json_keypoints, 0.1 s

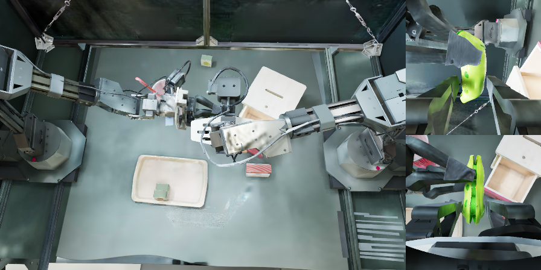R -7 -55 244, 50 0 -87, 0 -100 -1, 31. L 29 -44 240, -4 -100 -4, -2 4 -100, 31. Camera -317 -21 955, 38 2 -92, 3 -100 -1
{"right": {"points": [-66.2, -55.3, 348.0, -6.7, -29.4, 244.0, -6.7, -80.0, 243.7]}, "left": {"points": [34.4, 75.5, 245.2, 28.9, -43.2, 214.6, 29.9, -45.4, 265.9]}}

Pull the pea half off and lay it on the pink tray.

{"right": {"points": [-66.6, -55.4, 348.0, -7.3, -23.0, 243.9, -7.2, -86.7, 243.6]}, "left": {"points": [34.6, 75.6, 245.1, 29.4, -43.8, 230.1, 29.8, -44.7, 250.1]}}
